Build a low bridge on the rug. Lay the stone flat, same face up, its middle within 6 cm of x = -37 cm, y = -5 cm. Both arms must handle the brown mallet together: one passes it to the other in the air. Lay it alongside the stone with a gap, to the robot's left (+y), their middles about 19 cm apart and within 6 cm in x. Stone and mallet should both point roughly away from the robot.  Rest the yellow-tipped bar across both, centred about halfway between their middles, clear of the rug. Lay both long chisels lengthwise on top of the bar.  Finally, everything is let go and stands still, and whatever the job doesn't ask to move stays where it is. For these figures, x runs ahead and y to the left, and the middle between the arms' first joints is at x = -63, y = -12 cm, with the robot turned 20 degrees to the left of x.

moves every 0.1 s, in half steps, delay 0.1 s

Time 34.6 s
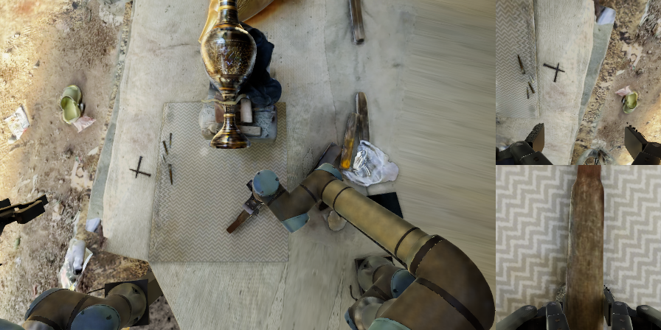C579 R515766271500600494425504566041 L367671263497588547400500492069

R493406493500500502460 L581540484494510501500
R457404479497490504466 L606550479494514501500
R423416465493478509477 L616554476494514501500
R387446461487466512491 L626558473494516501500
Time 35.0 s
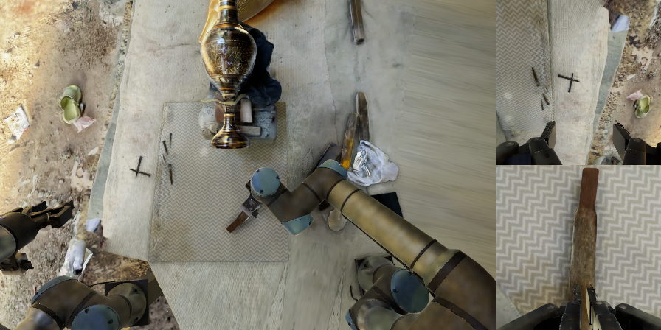C579 R508749268498600492421503562000 L385680260500590544400500500065

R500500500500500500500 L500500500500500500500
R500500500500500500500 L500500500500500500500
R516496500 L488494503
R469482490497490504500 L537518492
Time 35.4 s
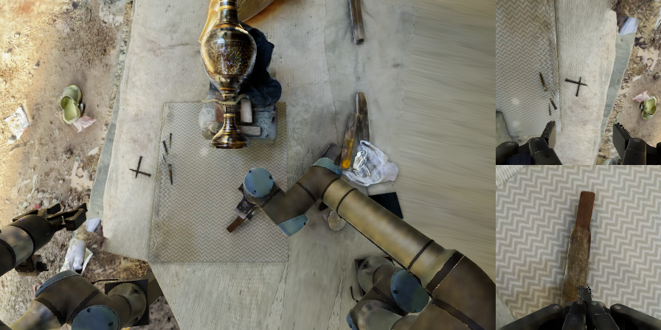C579 R502746266496599491418502557000 L391683259501590543400500503065

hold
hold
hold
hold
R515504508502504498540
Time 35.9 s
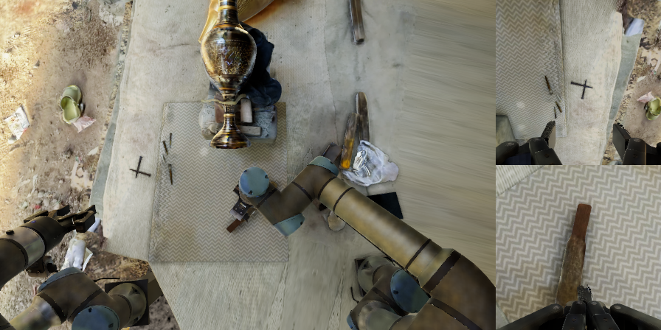C579 R503746266496599490418502557000 L391683259501590543400500502065

R530506515502510496540
R551508526503516494540
R562506531505518495540
R556506528505516495538
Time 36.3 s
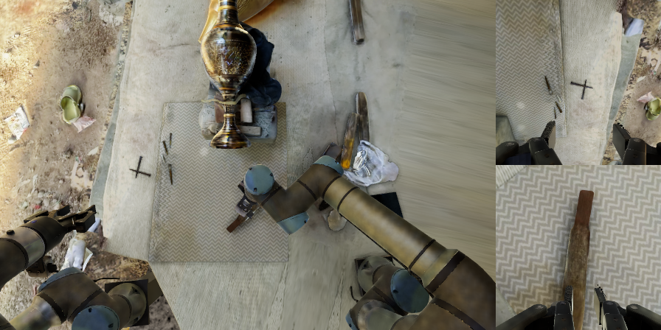C579 R510748270499600492423504564039 L391683259501590543400500503065

R543504521503512496526
R519502510502506498513
R508500503
hold
